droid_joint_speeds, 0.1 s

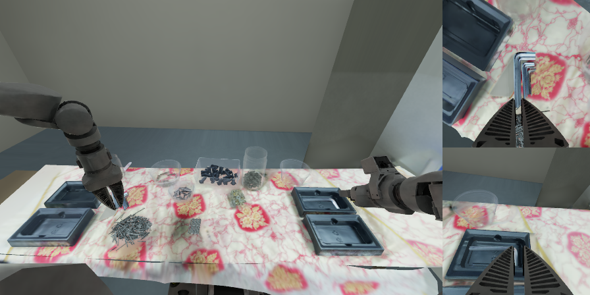R joints -125 -55 38 -138 92 -58 -44, 196 -411 88, 68 -12 -73, -4 -99 12, 17. L joints -41 66 153 -96 -172 31 54, 192 391 42, 0 0 -100, 56 -83 0, 12. Base. Camera -233 26 557, 84 -1 -54, -1 -100 0

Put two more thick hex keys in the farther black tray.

[0.00, 0.00, 0.00, 0.00, 0.00, 0.00, 0.00, 0.85, -0.02, -0.01, 0.00, -0.01, -0.03, 0.01, 0.01, 0.94, 0.000, 0.000, 0.00]
